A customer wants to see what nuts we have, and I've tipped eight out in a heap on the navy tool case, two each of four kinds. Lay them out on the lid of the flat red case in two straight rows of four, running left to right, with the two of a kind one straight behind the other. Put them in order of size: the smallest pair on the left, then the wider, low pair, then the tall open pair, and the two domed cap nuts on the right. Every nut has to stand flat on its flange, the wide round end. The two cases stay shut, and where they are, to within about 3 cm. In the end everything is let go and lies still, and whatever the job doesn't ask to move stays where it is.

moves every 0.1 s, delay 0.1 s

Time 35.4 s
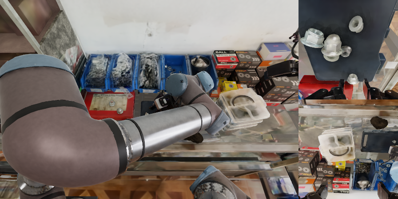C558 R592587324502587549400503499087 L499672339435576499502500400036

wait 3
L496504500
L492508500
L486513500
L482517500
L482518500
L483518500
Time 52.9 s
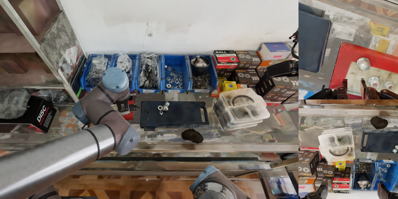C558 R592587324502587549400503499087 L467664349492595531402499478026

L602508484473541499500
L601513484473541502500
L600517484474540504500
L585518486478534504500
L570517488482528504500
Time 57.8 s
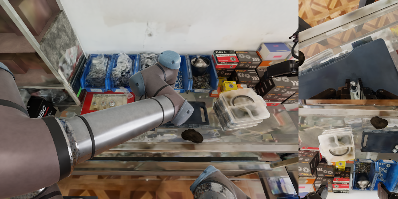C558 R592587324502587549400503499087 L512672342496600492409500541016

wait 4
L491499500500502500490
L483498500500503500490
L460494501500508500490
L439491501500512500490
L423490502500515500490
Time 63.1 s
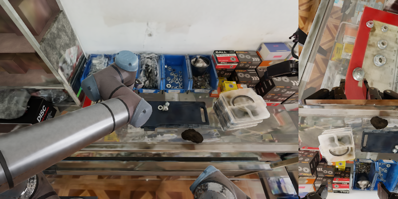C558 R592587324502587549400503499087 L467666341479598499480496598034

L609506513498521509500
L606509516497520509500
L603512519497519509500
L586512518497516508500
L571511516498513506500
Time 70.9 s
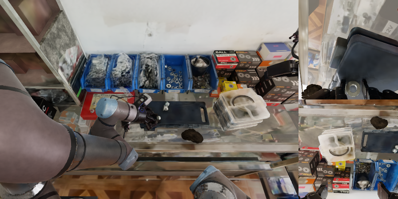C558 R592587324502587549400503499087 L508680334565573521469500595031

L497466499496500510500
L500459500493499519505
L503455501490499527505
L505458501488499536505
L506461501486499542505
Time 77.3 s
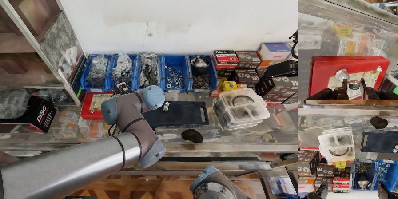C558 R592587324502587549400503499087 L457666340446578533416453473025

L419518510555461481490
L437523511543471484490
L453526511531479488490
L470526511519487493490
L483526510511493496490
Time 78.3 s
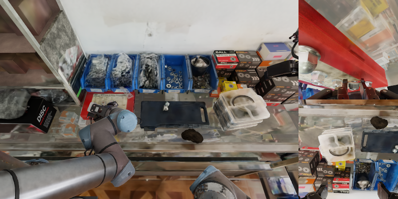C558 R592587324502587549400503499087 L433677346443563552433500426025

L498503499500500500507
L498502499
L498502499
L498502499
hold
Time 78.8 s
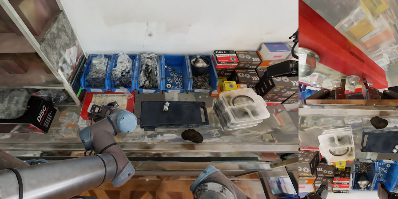C558 R592587324502587549400503499087 L433678346443563552433500426032

hold
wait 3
L502496500
L503492499
L508482497
L513473495501499499500
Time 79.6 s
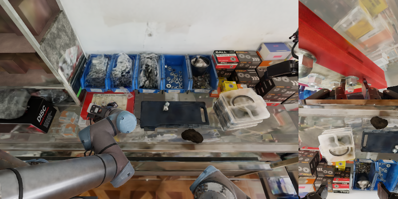C558 R592587324502587549400503499087 L432678346442563552433500426032

L528470495502497497507
L542470495503494495507
L560474496505491493507
L575477497507489491507
L586482498508487489500
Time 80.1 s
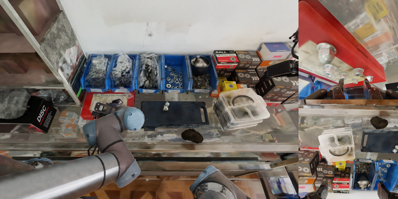C558 R592587324502587549400503499087 L442670344442564551436504423039

L593486498509486488500
L599490498509485487500
L604493498510484487500
L604497498509484487500
L604500498509484488500
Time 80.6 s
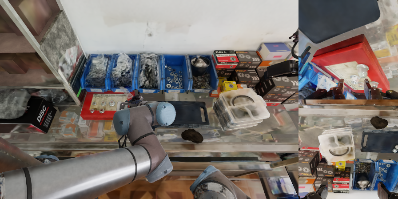C558 R592587324502587549400503499087 L469666344443566548449518416039

L602504498509484488500
L601507498509484488500
L599511498509484488500
L598514498509484489500
L582513498507486491500
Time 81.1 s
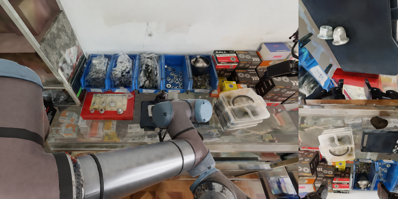C558 R592587324502587549400503499087 L500667345444569545467532411039

L566512499506489493500
L543508499504493495500
L526505499502496497500
L514502499501498498500
L507501499
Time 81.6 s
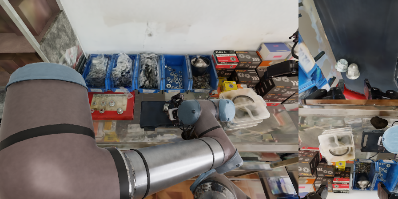C558 R592587324502587549400503499087 L518670345444570544479539410039

L504500499
L503500499
hold
hold
hold
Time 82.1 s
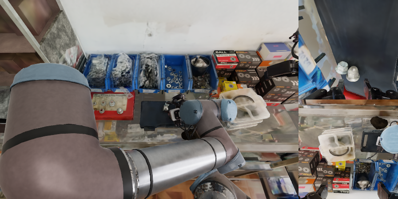C558 R592587324502587549400503499087 L519670344444571543480539410039

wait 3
L496502502500502497500
L494505503499504495500
L492505504499505494500
L491506505499505494500
L491508506499505494500
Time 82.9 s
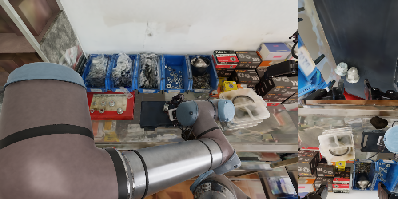C558 R592587324502587549400503499087 L519672345447573544479539411039

L491509506499505494500
L491510507499504496500
L491510507499502497500
L492509507
L492509507
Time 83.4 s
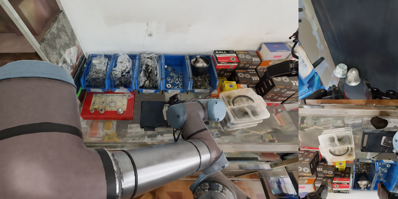C558 R592587324502587549400503499087 L516674346453576546477540411039

L492509507
L493509506
L494508505
L496506503500500500461
L497505502500500500461
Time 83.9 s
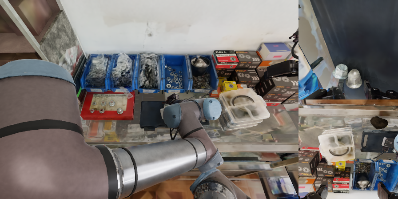C558 R592587324502587549400503499087 L514677348454576545477539411039

L497503502500500500461
L498502501
L498497501500500501470
L498493500500500501470
L498493500500500501470
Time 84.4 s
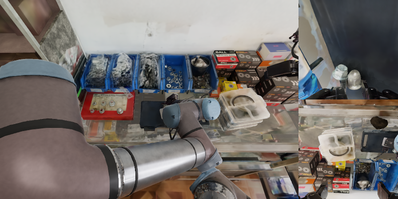C558 R592587324502587549400503499087 L514677349454576546477539411030

L499489500
L500486501
L500485501
L500483501
L500485501
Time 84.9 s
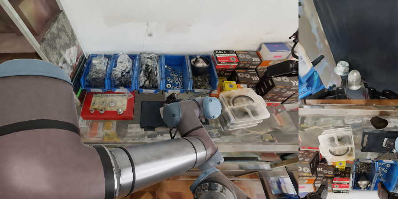C558 R592587324502587549400503499087 L513675349453576545477539411030

L500484501
L500484501
L500487501
L500490501
L500493501
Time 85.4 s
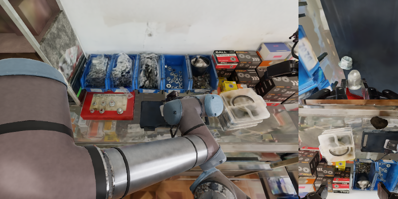C558 R592587324502587549400503499087 L514671349453576545477539411030

L500496501
L500497501
hold
hold
hold
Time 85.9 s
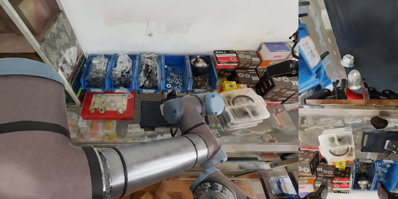C558 R592587324502587549400503499087 L514669349453576546477539411030

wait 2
L493498494503496495490
L486495489506492491490
L470489479512482480490
L457484472516474472490
L443481470521465462490
L432480470523458455490
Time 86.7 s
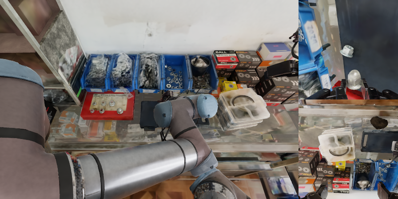C558 R592587324502587549400503499087 L508666345458578547495549413030

L427484478523454451490
L425488485522452449490
L423494497519450447490
L421498506518449446490
L422504518515449446490
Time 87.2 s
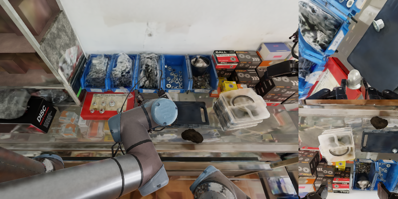C558 R592587324502587549400503499087 L486661339476583551558554439030

L424508527512450446490
L431515534509454451490
L437520538507459455490
L453525533505470467490
L467530526503479477490
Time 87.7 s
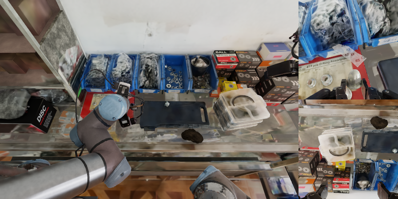C558 R592587324502587549400503499087 L465664348495584554598515485030

L480533519502488487490
L489536514501493493490
L494534510500497497490
L497531507
L499524504
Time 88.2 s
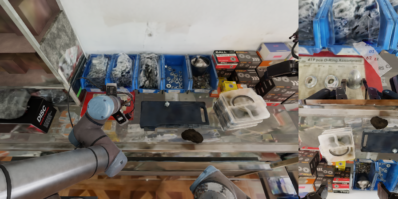C558 R592587324502587549400503499087 L459674354500583556600500499030

L499518502
L499512500500500500514
L499508499500500500507
L499506499500500500507
L500504499500500500507
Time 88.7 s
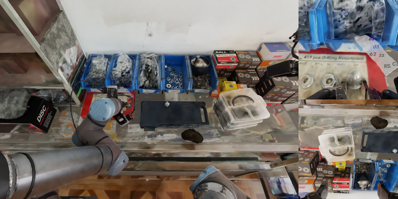C558 R592587324502587549400503499087 L458678355500583556600500500032

L500503499
L500502499
hold
hold
hold
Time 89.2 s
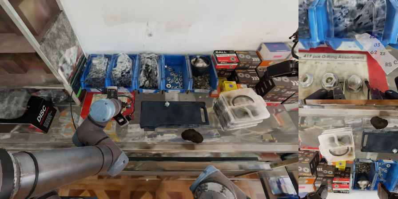C558 R592587324502587549400503499087 L458679354500583556600500500037

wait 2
L500495499
L500490498
L503479494499502502500
L506470490499504505500
L522466480498514516505
L538464471497524527505
L555468466495536540505
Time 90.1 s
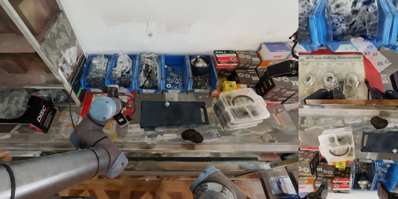C558 R592587324502587549400503499087 L460674352498583555600505495037

L567471463493544549505
L577477468489551556500
L584481472485555560500
L587488482481556560500
L587494490478556560500
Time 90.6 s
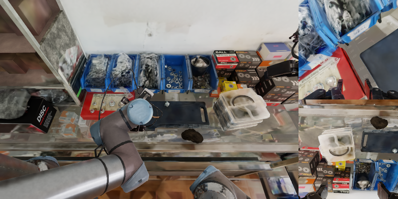C558 R592587324502587549400503499087 L480666342480583552573548451042

L586500501475554559500
L586506510472553558500
L585512521470551557500
L584517529467549556500
L571518530470541547500
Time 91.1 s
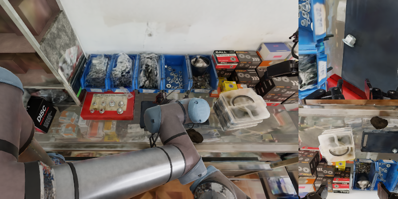C558 R592587324502587549400503499087 L506666343458577548499552415042

L559518529474533539500
L540514521482522526500
L524509514489513516500
L513505508494507508500
L506503504497503504500
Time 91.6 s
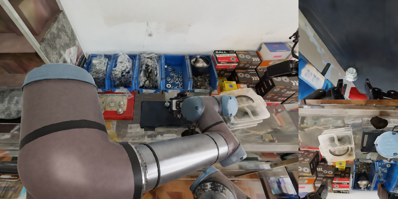C558 R592587324502587549400503499087 L523671351445570545456522413042

L503501502
L501501502
hold
hold
hold
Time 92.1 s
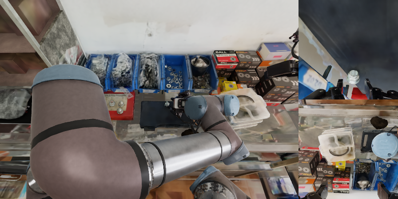C558 R592587324502587549400503499087 L524672352444569545454519413042

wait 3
L497503501500502500500
L493507503500503500500
L489512507500504500500
L486515510500504500500
L485516511
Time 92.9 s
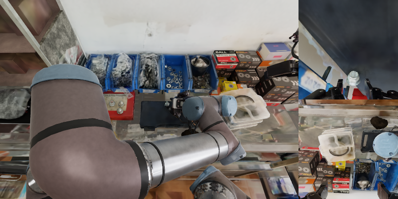C558 R592587324502587549400503499087 L522673352445570546453519414042

L486515511
L489512509
L491510507
L494508505500500500460
L496506503500500500460
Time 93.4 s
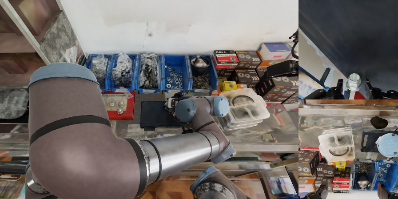C558 R592587324502587549400503499087 L519677355446570547451520415042

L497504502500500500460
L498502501
L499497500500500500469
L499492500500500500469
L499487499500500501469
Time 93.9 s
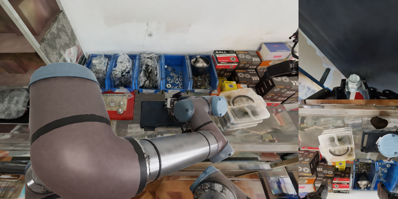C558 R592587324502587549400503499087 L518678356446570547451520415031

L499482499
L500484500
L501488500
L501492500
L501495500
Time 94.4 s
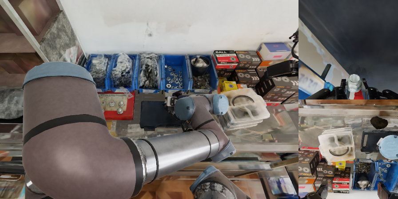C558 R592587324502587549400503499087 L518675356445569547451519415031

L501497500
L501498500
hold
hold
hold
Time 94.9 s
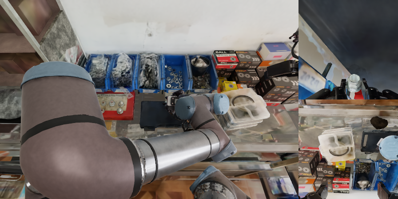C558 R592587324502587549400503499087 L518673356446569547451520415031

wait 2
L491496498500499494490
L482492497499497489490
L460484492499494476490
L441477489498491466490
L426475486497488456490
L416474484496486451490
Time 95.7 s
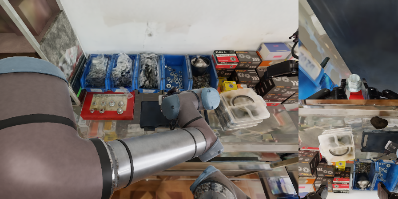C558 R592587324502587549400503499087 L510670355456578545459527413031

L411477482494485448490
L409480481492484447490
L408485481490483446490
L408489480488483447490
L405495480486482446490
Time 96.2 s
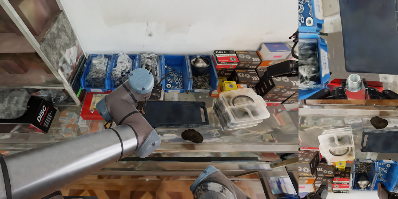C558 R592587324502587549400503499087 L484664350497594534492534406031

L403499479483481445490
L408506480482482448490
L413510482482484452490
L433518488486488463490
L451525494489491473490
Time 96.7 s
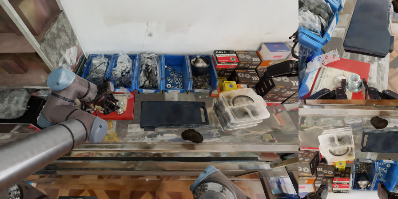C558 R592587324502587549400503499087 L456665344542588521524512404031

L470530499493495483490
L483535503496497491490
L491534504498498495490
L496533505
L498526503
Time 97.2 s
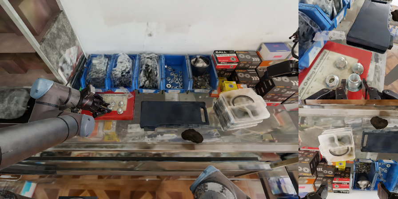C558 R592587324502587549400503499087 L446673344557580519531500405031

L499519502
L499513500499500500514
L499509499499500500507
L499506499499500500507
L500504499500500500507
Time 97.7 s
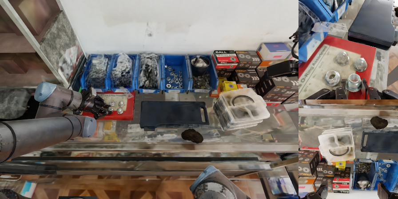C558 R592587324502587549400503499087 L446678345557580519531500405032

L500502499
L500502499
L500502499
hold
hold
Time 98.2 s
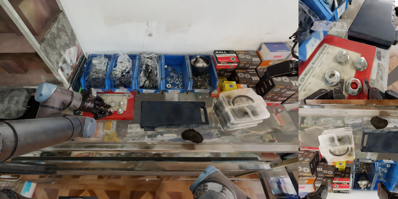C558 R592587324502587549400503499087 L446679345557580519531500405037

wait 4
L499495499
L498490499
L492479497500499501500
L487469496
L468461488500492505500
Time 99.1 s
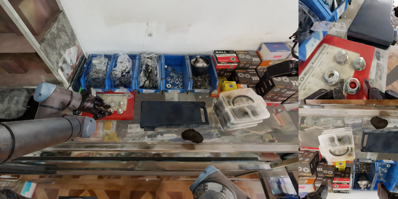C558 R592587324502587549400503499087 L445677344557580518531500405037

L451457480499487509500
L436460472500481512500
L426466466500477514500
L433475468500479513500
L442483472500481511500
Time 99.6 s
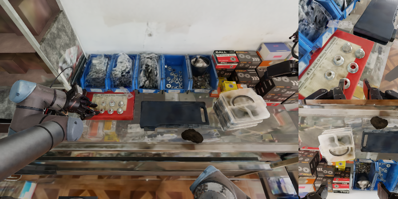C558 R592587324502587549400503499087 L431666338546585525544503410037

L460490481500487507500
L475494488500492505500
L486497493500495502500
L493498497
L497499498
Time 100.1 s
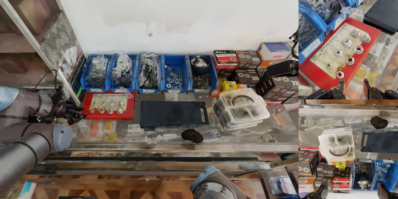C558 R592587324502587549400503499087 L419662332536588531555507417037

hold
hold
hold
hold
hold
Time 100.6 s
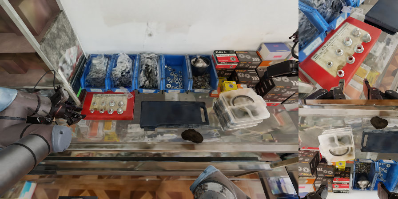C558 R592587324502587549400503499087 L419662332536588531556507418037

hold
hold
hold
hold
hold
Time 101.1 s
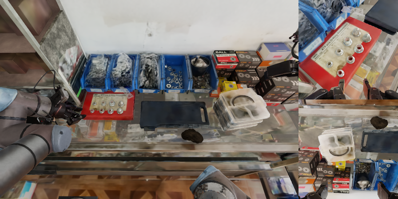C558 R592587324502587549400503499087 L419662332536588531556507418037

hold
hold
hold
hold
hold
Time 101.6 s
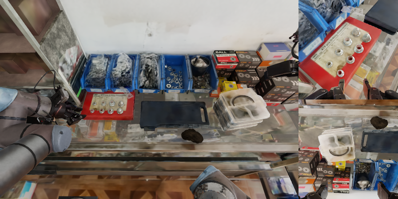C558 R592587324502587549400503499087 L419662332536588531556506417037

done
